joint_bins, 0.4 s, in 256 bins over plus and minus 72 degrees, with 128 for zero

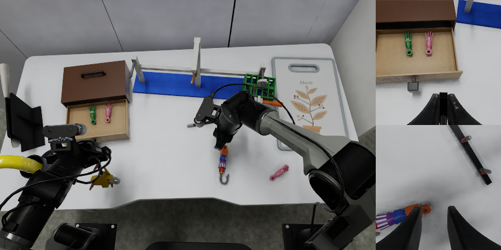R joints 36 107 -72 0 51 -30, 303 -73 87, 9 15 -98, 91 -42 2, 24. L joints -16 47 -32 20 41 -29, 229 279 198, 67 -2 -74, 3 -100 5, 7. Camera 3 -5 844, 40 4 -92, 0 -100 -4

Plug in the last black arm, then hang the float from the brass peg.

121 151 94 134 143 78 62 146 123 128 102 127 167 0
